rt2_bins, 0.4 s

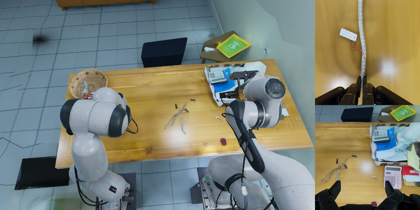R 351 -356 396, 48 1 -88, 1 -100 -1, 89. L 404 233 18, 0 1 -100, 100 -6 0, 8. Camera -130 39 1227, 48 -2 -88, -7 -100 -2

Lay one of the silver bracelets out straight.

0 128 128 128 128 128 128 0 128 128 128 128 128 128 255
